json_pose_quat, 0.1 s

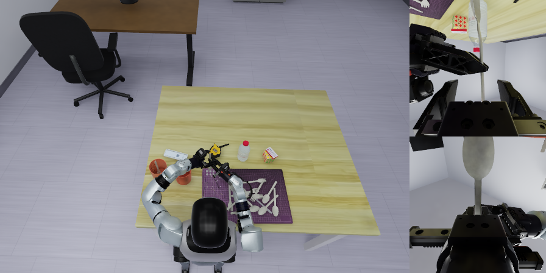R 369 26 197, 61 75 24, -78 63 0, 9. L 372 21 222, 58 -75 -31, 79 61 -2, 55. Camera -184 20 1184, 57 4 -82, 9 -100 1
{"right": {"position": [0.369, 0.026, 0.197], "rotation": [0.711, -0.266, 0.557, 0.338], "gripper": 0.009}, "left": {"position": [0.372, 0.021, 0.222], "rotation": [0.523, 0.353, 0.729, -0.264], "gripper": 0.055}}

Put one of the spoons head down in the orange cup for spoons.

{"right": {"rotation": [0.710, -0.266, 0.557, 0.339], "gripper": 0.000}, "left": {"position": [0.373, 0.022, 0.222], "rotation": [0.528, 0.352, 0.729, -0.258], "gripper": 0.056}}
